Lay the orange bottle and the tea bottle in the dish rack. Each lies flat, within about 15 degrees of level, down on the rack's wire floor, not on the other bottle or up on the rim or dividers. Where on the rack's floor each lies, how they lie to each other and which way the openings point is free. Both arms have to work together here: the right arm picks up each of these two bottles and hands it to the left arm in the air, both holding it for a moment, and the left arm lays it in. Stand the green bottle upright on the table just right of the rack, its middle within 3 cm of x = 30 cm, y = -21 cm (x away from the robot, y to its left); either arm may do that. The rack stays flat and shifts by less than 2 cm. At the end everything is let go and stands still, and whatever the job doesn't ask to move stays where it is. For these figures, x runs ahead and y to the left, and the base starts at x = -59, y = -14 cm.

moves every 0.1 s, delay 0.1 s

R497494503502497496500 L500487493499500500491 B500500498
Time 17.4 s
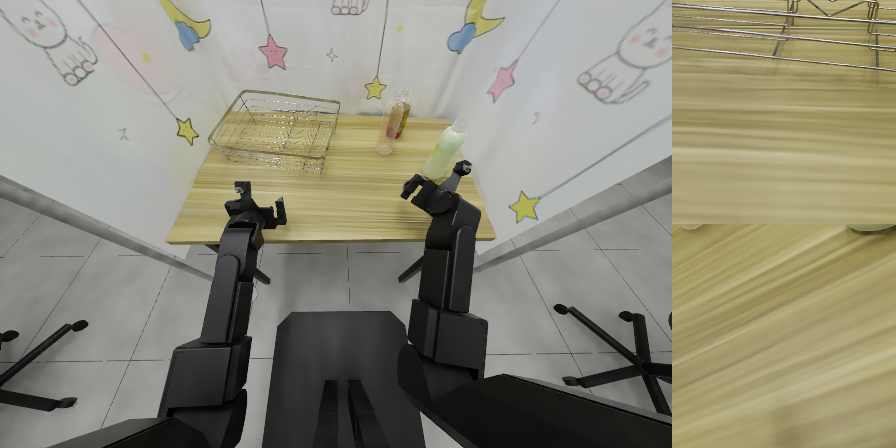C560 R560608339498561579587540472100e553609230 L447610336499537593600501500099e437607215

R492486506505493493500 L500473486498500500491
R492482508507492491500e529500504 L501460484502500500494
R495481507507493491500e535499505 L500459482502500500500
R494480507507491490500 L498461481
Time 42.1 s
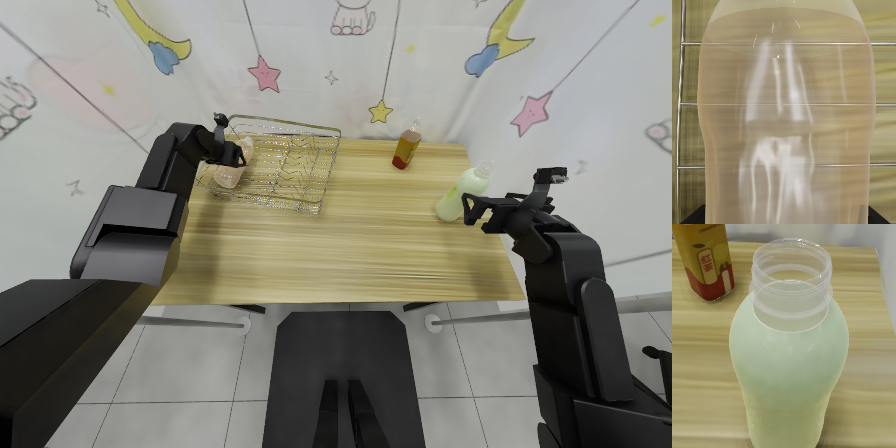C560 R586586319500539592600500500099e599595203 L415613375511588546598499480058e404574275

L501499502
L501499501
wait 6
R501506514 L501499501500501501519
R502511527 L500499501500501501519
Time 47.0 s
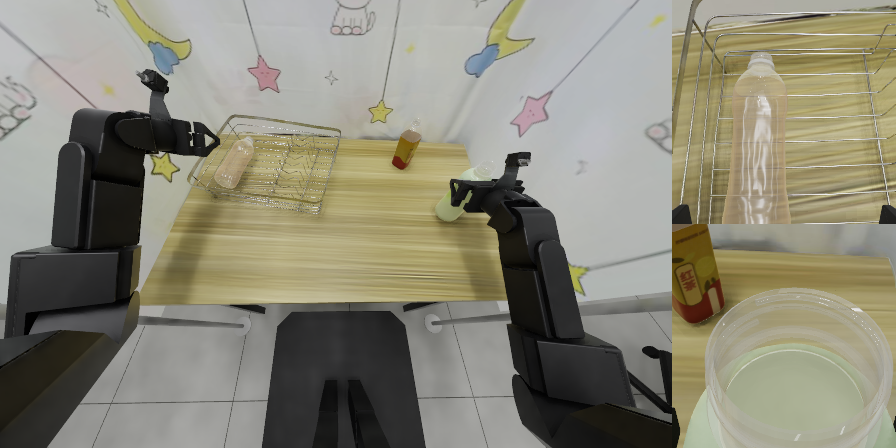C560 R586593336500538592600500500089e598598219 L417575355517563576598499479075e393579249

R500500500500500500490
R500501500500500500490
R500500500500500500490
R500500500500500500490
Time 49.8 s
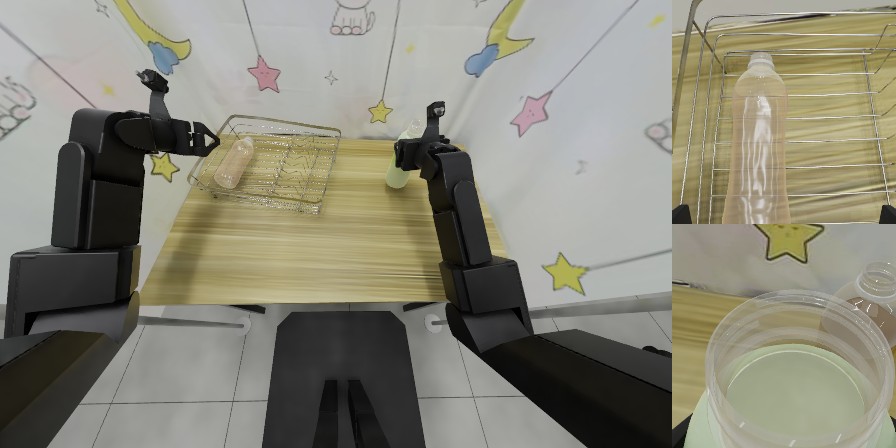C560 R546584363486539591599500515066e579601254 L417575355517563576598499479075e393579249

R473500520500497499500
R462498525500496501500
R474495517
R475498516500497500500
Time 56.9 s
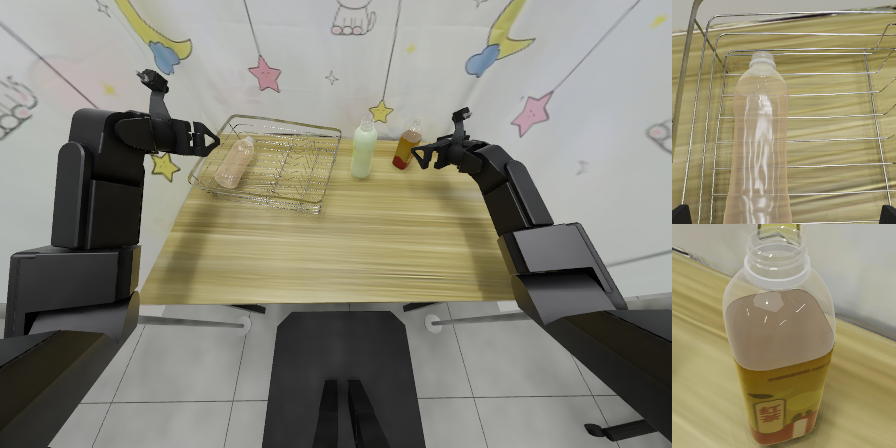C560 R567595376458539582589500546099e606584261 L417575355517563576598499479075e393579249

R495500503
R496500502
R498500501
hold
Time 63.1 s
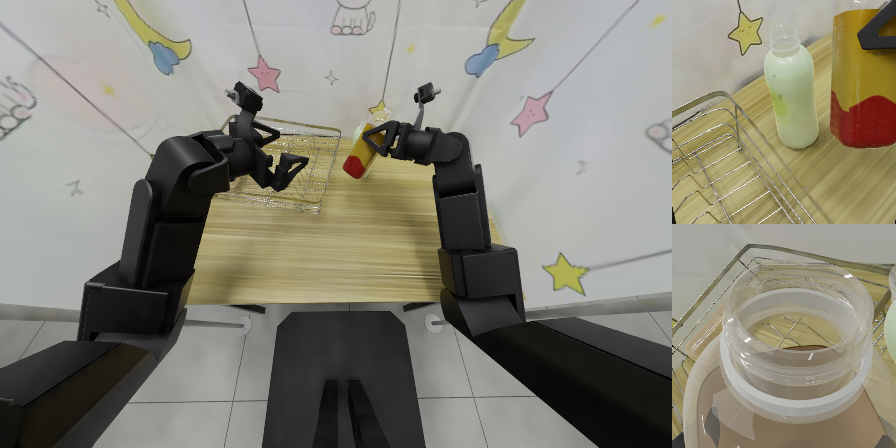C560 R517570351423525558561557556058e576599260 L477563332564536568569514429088e405590249

R465486502496496509500 L502497501
R475494500497497506500 L502498500
R481496501498498505500 L502499500
R483497502497498505500 L502499499
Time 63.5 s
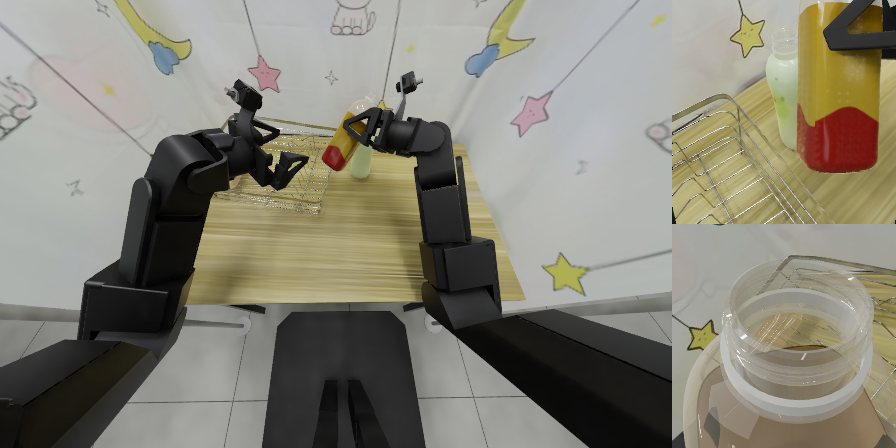C560 R506565351418519555553563557058e568599264 L477562332563535569569514429088e405590250

R480495502497497505500
R482494501498498504500e496497508
R486496501498499504500e500497507
R489500499
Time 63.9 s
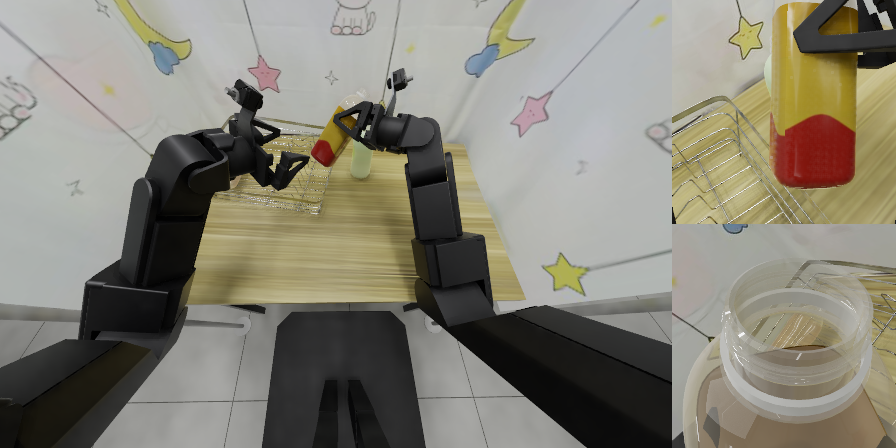C560 R500562352416515552547568556058e564599266 L477562332564535569569514429088e406590250

R492500501498499502500
R493500501498499502500
R491498501498499502500
R489497500499498503500e502497506
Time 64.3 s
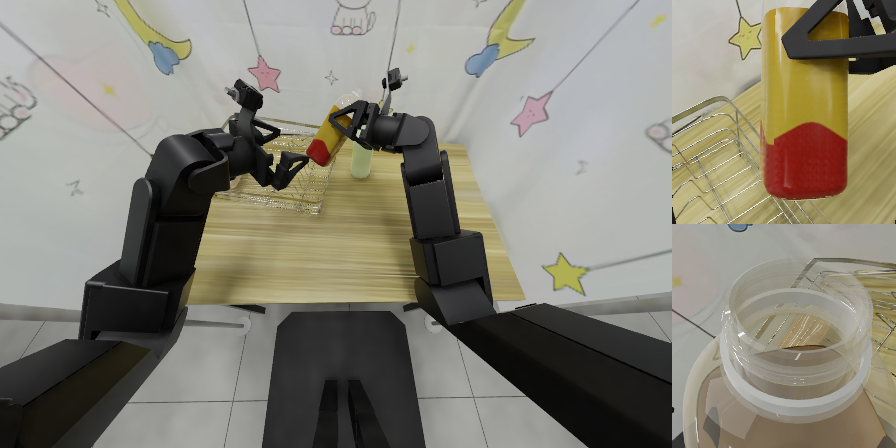C560 R498562352416515552546570555058e564598267 L478562332564535569569515429088e406590250

R491498500e504497505
R497503500
R503505502
R504504502
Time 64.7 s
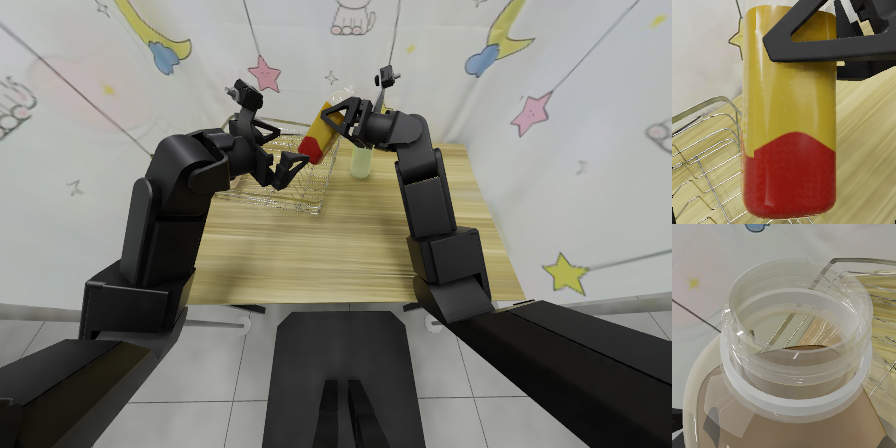C560 R494560351414512549542571556058e564597268 L478562332564535569569515429088e406590250

R504504502
R504504502
R503504502
R502503501
R501502500
hold
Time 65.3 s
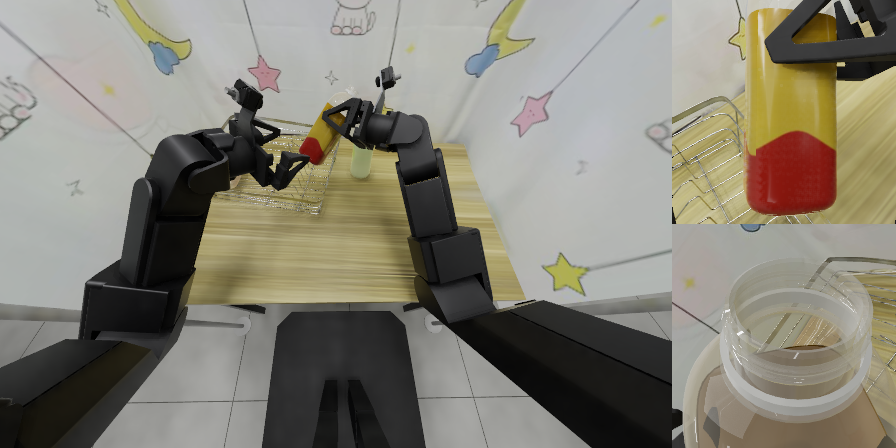C560 R495561352414513550543571556058e564597268 L478562332564535569569515429088e406590250

hold
L510506510
L520511520
L522514521
L516518521496499499500
L511517519497499501500
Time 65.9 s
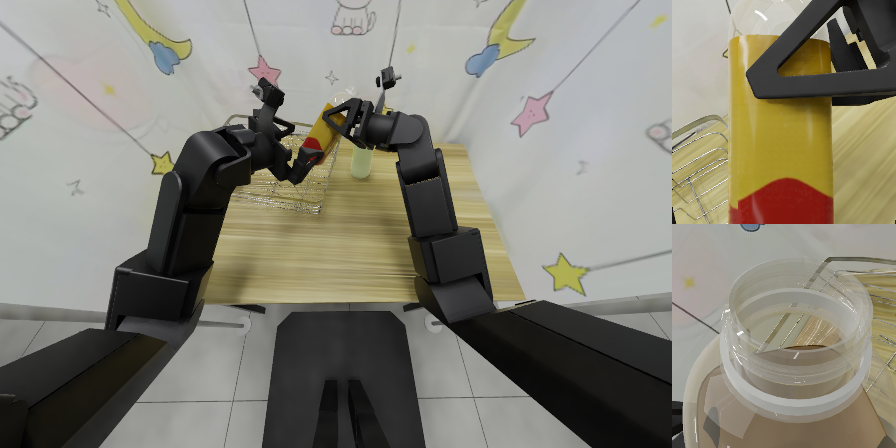C560 R495561352414513550543571556058e564597268 L485563337564533569568516429088e412592255

L512515518
L508512515
L506513512
L504512511
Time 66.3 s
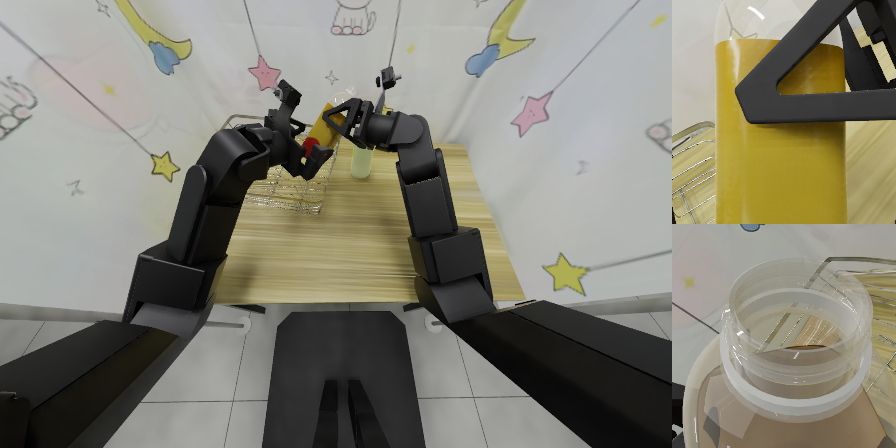C560 R495561352414513550543571556058e564597268 L489566342564534569568516429088e416592259

L504511510
L502510510
L503509509
L503510509
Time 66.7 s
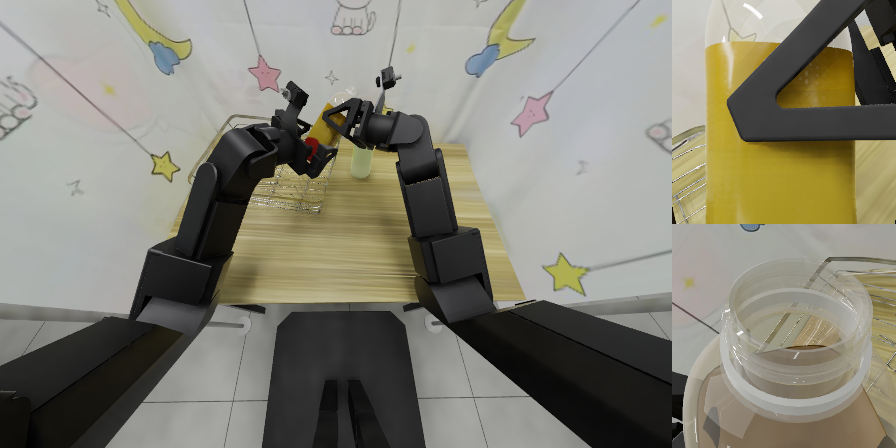C560 R495561352414513550543571556058e564597268 L492567344564534569568516429088e418592261

L503509508
L500509506498499500495
L498508504498499500495
L498507504498499500490
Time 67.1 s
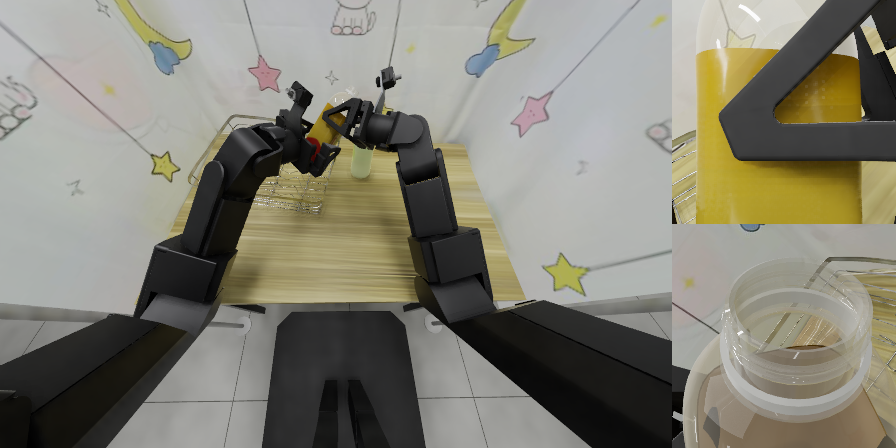C560 R495561352414513550543571556058e564597268 L493568346564534569568515429086e419592262

L498507504498499500490
L498507503498499501490
L498505502499499500490
L498503501499500500490
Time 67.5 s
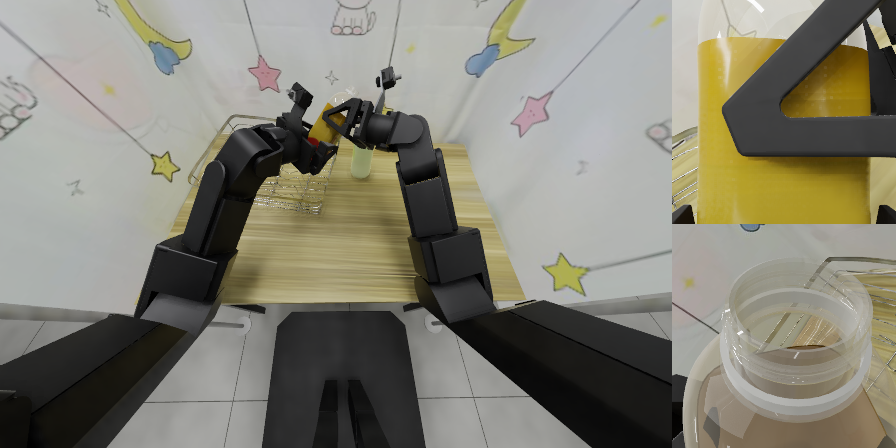C560 R495561352414513550543571556058e564597268 L493569346564534569569515429071e419593262

L499503501499500500490
L498502501500499500490
L499501500500500500490
L500501499500500500490
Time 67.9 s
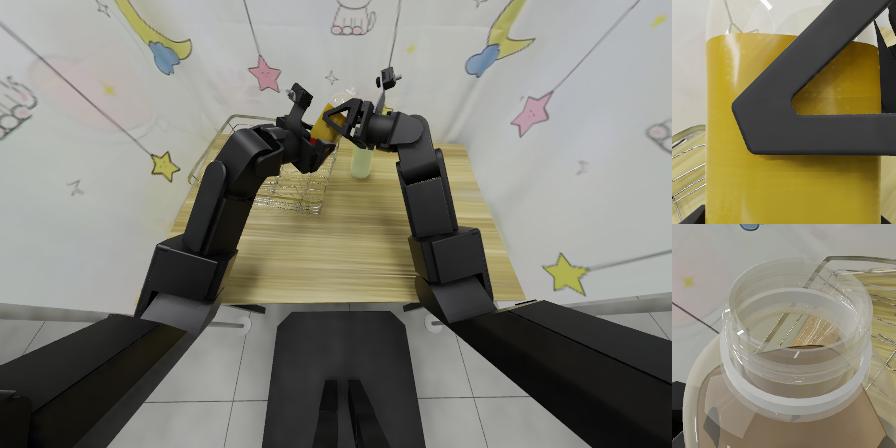C560 R495561352414513550543571556058e565597268 L493569347564534569569514429058e419593262

L499501499500500500490
L500501499500500500495
L500501499500500500495
L500501499500500500495
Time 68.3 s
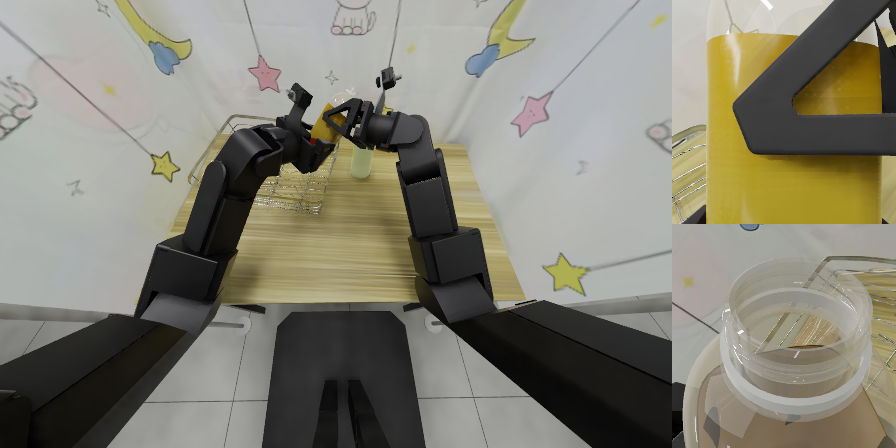C560 R495561352414513550543571556058e565597268 L493569347564534569569514429057e419593262

L500501499500500500505
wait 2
R499500500500500500525
R500500500500500500525
R499500500499500500517
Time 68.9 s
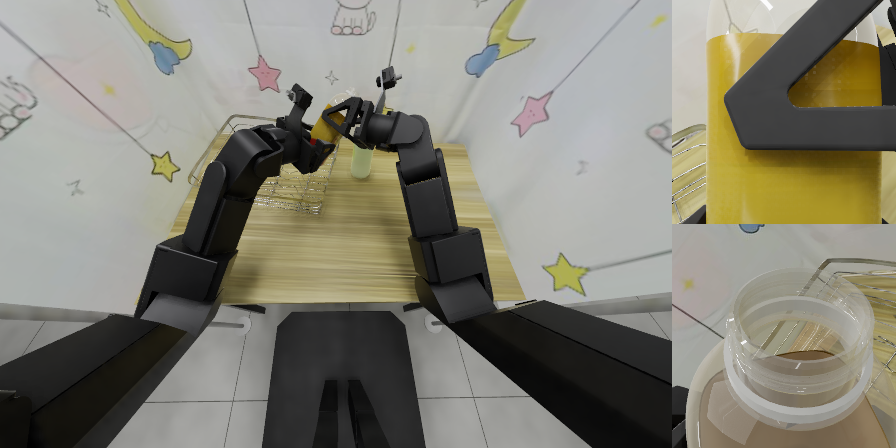C560 R495561352414513550543571556072e565597268 L493570347564535569569514429057e419593262

L499498501
L500498501
hold
L500498501
R513499492
R526497485
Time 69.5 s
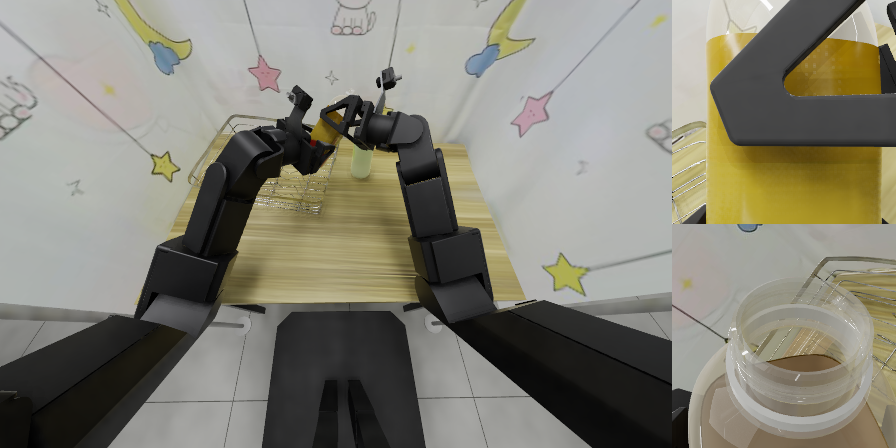C560 R496561352414514550543572555082e565598268 L493570346564535569569514429057e419593261

R534493481
R536497482 L486502506498496500500
R532495482 L471504510495491501500
R531495482 L461506513494489500500
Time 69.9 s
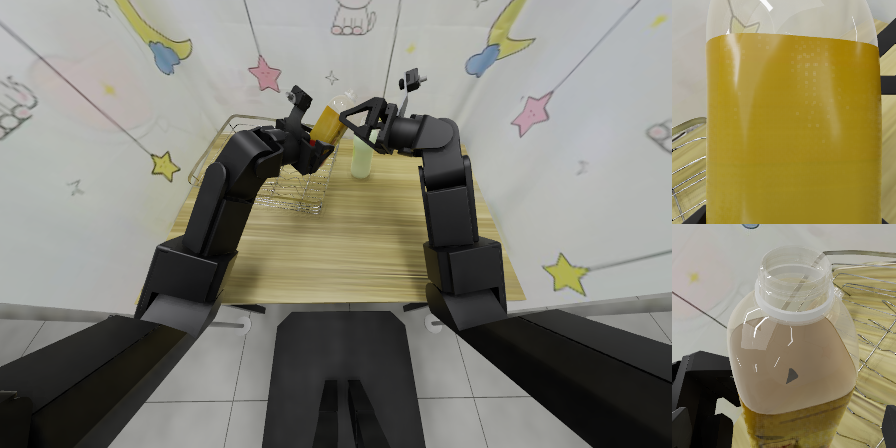C560 R506559345414513550543572555082e571599263 L491570347562536570571513431057e419593261

R523497488 L470505509496492500500
R512499494 L467509510495491501500
R503499497 L464512511494490501500
R502500498 L456514513493488501500
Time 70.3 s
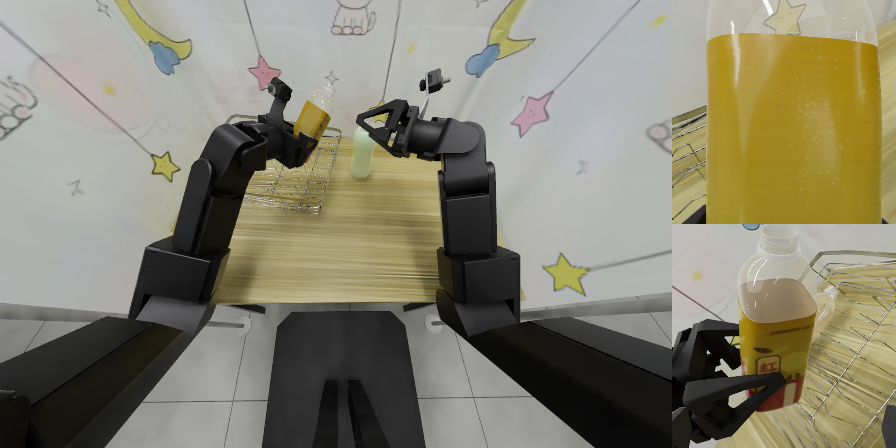C560 R513558342415513550543571555082e575600259 L480570351553540575579509439057e417592260

R502501499 L466514509494491501500
R502501499 L469514508494492501500
R502501499 L465514509493490500500
R502501499 L456514513492488500500
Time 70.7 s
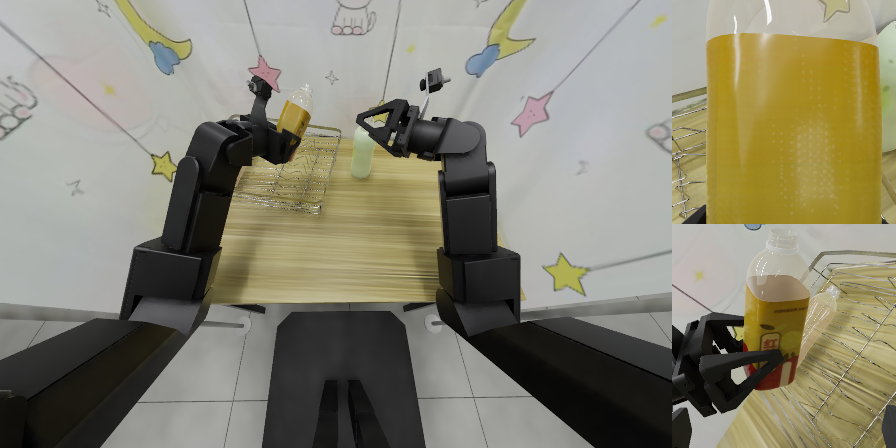C560 R513558342414513550543572555082e575600259 L469573355544545578586506449057e414591259

R502501499 L466512509494492501500
L467511509495492501500
L463509511494489501500
L455509514493487501500
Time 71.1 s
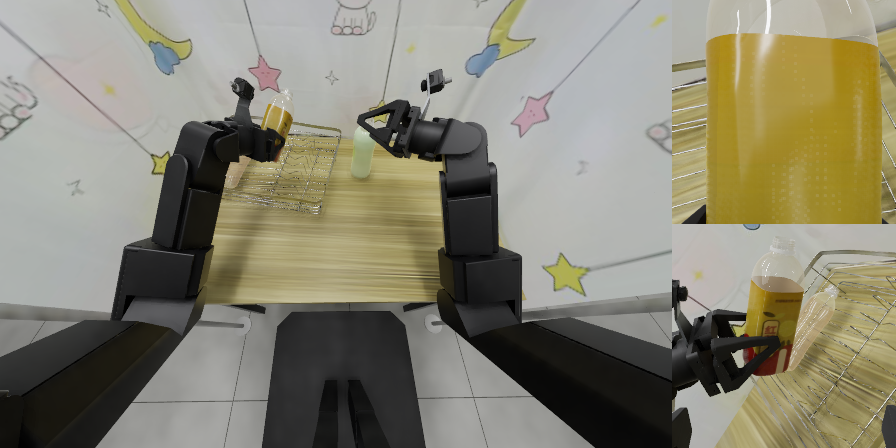C560 R513558342415513550543572555082e576600259 L458577358535551579591502459057e412590258

L466505511496491501500
L467510511495491501500
L465518511492489502500
L464519512492488501500
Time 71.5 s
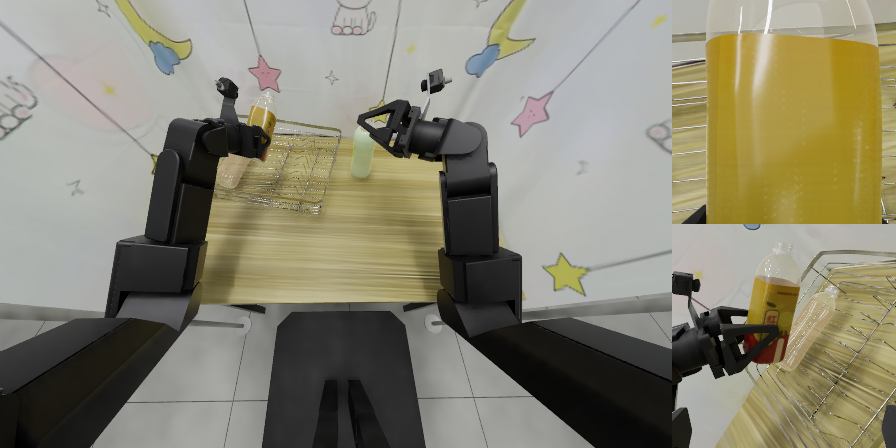C560 R513558342415513550543572555082e576600259 L447580362525557578595500470057e410589259

L471524510488493503500
L476532507482497505500
L481537507481498505500
L488541505482499505500
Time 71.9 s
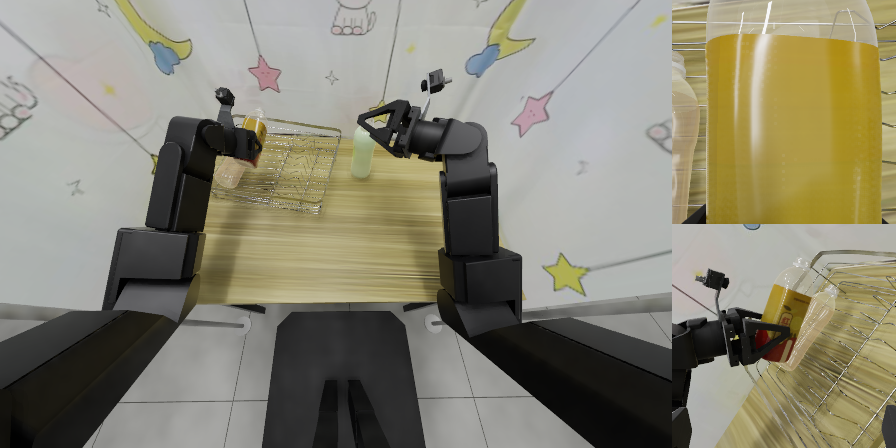C560 R513558342415513550543572555082e576600259 L438589365516571568598499479057e410587263

L494534502486500503500
L495530502489500503500
L497526502491500502500
L497526502491500502500
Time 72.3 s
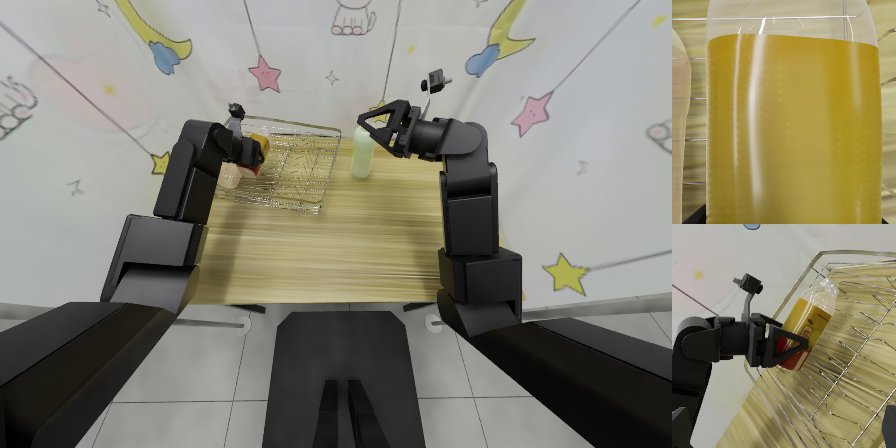C560 R513558342415513550543572555082e576600259 L436601366512583555598500479057e410584267

L498522501492500501500e495492507
L500518501495500501500e495493506
L499514500497500501500
L491512499498498501500
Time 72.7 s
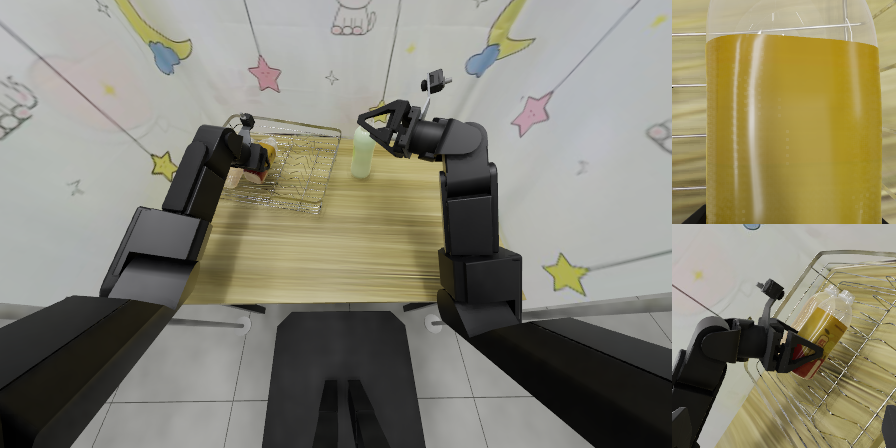C560 R513558342415513550543572555082e576600259 L438608366513587548597498477057e410583269

L491512499498499501500
L493513498
L493514498497499502500
L494514497497499502500e493495500
